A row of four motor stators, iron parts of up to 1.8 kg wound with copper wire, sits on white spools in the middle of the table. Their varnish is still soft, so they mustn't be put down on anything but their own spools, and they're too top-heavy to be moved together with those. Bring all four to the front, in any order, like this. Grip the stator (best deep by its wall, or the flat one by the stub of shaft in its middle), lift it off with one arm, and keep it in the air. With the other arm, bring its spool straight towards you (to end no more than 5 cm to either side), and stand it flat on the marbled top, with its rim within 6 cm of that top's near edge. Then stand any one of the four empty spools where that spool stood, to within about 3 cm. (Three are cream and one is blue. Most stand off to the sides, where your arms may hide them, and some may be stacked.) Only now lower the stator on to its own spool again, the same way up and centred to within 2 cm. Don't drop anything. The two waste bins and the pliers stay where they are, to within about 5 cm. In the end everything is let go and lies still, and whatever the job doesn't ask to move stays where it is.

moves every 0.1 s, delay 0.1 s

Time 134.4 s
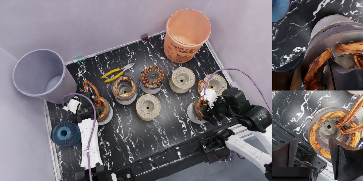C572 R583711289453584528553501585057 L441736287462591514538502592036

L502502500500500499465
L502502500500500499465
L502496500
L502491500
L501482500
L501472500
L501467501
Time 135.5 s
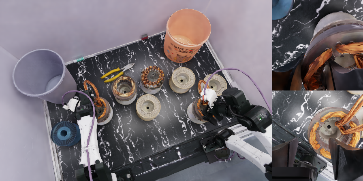C572 R583711289453584528553501585057 L442735285464593507539508592036

L499467507508499502490
L499467509509499502490
L499467509509499502490
L498468511510499502490
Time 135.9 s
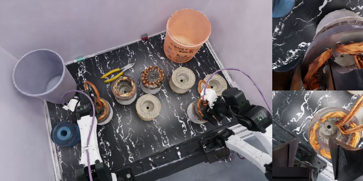C572 R583711289453584528553501585057 L442734283465594504539511591036

L497470515511499503490
L495472520514499504490
L494474523515499504490
L494479521514499504490
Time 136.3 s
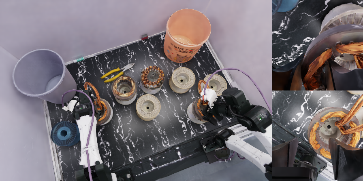C572 R583711289453584528553501585057 L443731283465594505539510592036

L495484515511499503490
L497489511508499502490
L497494508506499502490
L498498507504499501490
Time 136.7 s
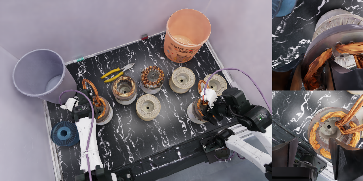C572 R583711289453584528553501585057 L442727285464593510539505592036

L498500506503499501490
L498501504
L499501503
hold
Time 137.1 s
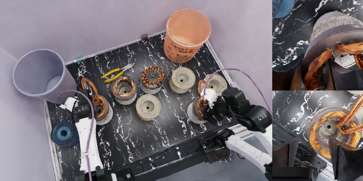C572 R583711289453584528553501585057 L442727286463592513538503592036

hold
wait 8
R492500502502499501500 L497498491499502500490
R485499504505498501500 L494495484499504500490
R471500507510497502500 L491491472499507501490
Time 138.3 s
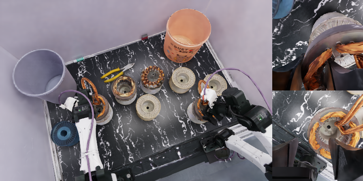C572 R582711290453583530552499585057 L441727287463592513538502592036

R460501509514496503500 L488488460499510501490
R462503511513498504500 L490490460498510500490
R461503514515500504500 L492492461497512499490
R458503516516501505500 L494496464496513498490
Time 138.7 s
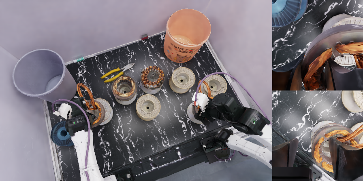C572 R572711290449578535544489589057 L436720276460590518542500591036

R455503515517500505500 L496500466495514497490
R452504513518499506500 L496502464495514497490
R451503515519500507500 L496501463495515496490
R451502513519499508500 L497501464496515496490
